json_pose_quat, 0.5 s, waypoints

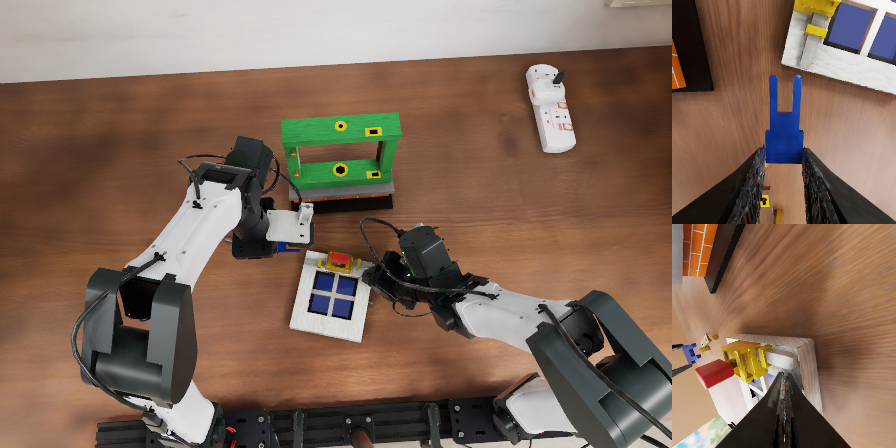R 258 -36 34, 35 58 -74, -36 -65 -67, 0. L 315 147 78, 0 -11 -99, -100 4 0, 29. Camera 27 34 909, 36 -2 -93, -6 -100 -1
{"right": {"position": [0.258, -0.036, 0.034], "rotation": [0.347, -0.901, 0.238, -0.103], "gripper": 0.000}, "left": {"position": [0.315, 0.147, 0.078], "rotation": [0.038, 0.693, -0.719, 0.037], "gripper": 0.029}}

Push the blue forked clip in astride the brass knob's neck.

{"right": {"position": [0.252, -0.039, 0.024], "rotation": [0.333, -0.908, 0.238, -0.092]}, "left": {"position": [0.313, 0.117, 0.072], "rotation": [0.058, 0.606, -0.791, 0.050], "gripper": 0.026}}
